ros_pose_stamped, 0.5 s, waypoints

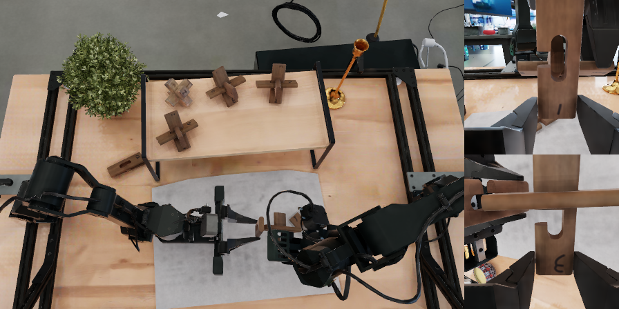R -119 -86 137, 5 53 -85, -3 -85 -53, 28. L -73 -32 116, -2 -100 1, -100 2 -1, 28. Camera -201 26 926, 35 -2 -94, -2 -100 1
right_pose: {position: {x: -0.1194, y: -0.0860, z: 0.1373}, orientation: {x: -0.960, y: 0.019, z: -0.020, w: 0.277}}
right_gripper: {position: 0.0280}
left_pose: {position: {x: -0.0726, y: -0.0316, z: 0.1158}, orientation: {x: 0.491, y: -0.505, z: 0.498, w: 0.505}}
left_gripper: {position: 0.0279}

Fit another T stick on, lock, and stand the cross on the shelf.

right_pose: {position: {x: -0.1200, y: -0.0825, z: 0.1452}, orientation: {x: -0.986, y: 0.022, z: -0.017, w: 0.165}}
right_gripper: {position: 0.0000}
left_pose: {position: {x: -0.0725, y: -0.0315, z: 0.1156}, orientation: {x: 0.491, y: -0.506, z: 0.498, w: 0.505}}
left_gripper: {position: 0.0005}
